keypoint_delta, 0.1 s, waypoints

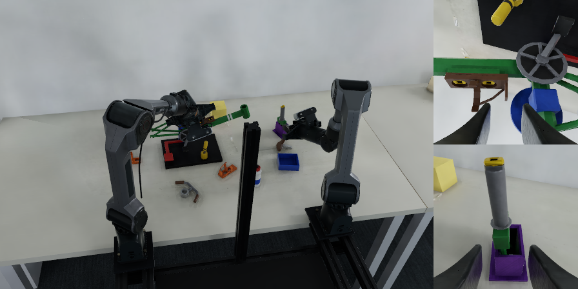R 292 929 1171, -46 36 81, 87 0 49, 39. L -66 823 1065, 6 75 66, -94 27 -21, 26. Camera 1000, 1 66 75, 100 -2 0

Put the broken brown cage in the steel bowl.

R500499500496501497503501502 L497503501508497503499498500
